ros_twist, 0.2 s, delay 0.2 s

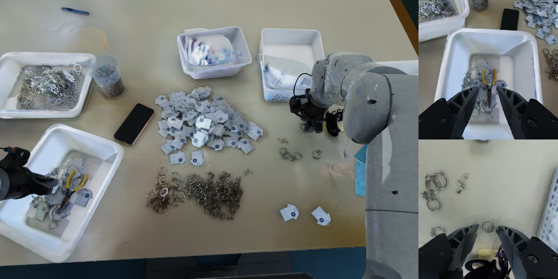R 508 -323 20, 0 -1 -100, 100 1 0, 40. L 320 425 124, 35 -13 -93, -33 -94 0, 33. Camera 95 17 799, 43 -2 -90, -5 -100 0

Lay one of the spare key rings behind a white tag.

right_twist: {linear: {x: 0.003, y: 0.000, z: -0.010}, angular: {x: 0.00, y: 0.00, z: 0.00}}
right_gripper: {position: 0.039}
left_twist: {linear: {x: 0.000, y: 0.000, z: 0.000}, angular: {x: 0.00, y: 0.00, z: 0.00}}
left_gripper: {position: 0.034}
